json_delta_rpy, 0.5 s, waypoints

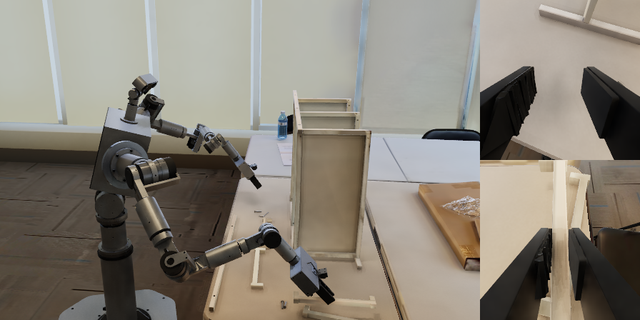R 712 -640 74, 64 -18 -75, -28 -96 -1, 15. L 683 247 94, 58 4 -81, 6 -100 0, 45. Base. Head -20 45. Camera 194 -1844 996, 18 92 -34, 98 -19 0

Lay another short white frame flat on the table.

{"right": {"position": {"x": -59.4, "y": 71.1, "z": 0.6}, "rotation": {"roll": -0.3, "pitch": -0.1, "yaw": 32.9}, "grip": 0.00}, "left": {"position": {"x": 0.6, "y": -0.2, "z": 0.3}}, "head": {"pan": 0.2, "tilt": -0.1}}
